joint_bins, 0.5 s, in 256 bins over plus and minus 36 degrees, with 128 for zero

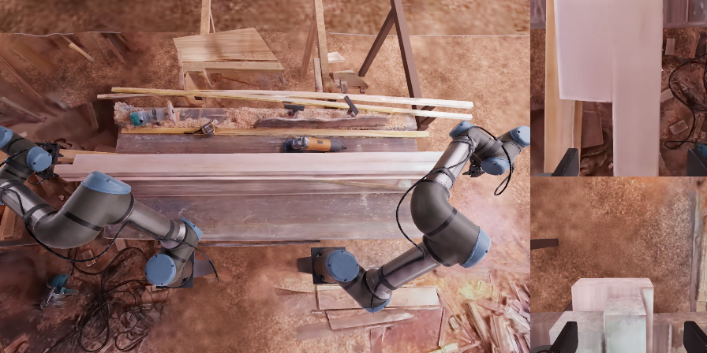R joints -135 -125 -68 -78 91 46, 420 -953 170, 0 0 -100, -100 1 0, 87. L joints -30 -114 -84 -70 90 150, 444 842 171, 0 0 -100, -100 1 0, 88. Camera 9 -29 1357, 30 -3 -95, -2 -100 2

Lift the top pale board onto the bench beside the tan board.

129 125 123 137 128 128 223 128 130 117 137 128 128 236
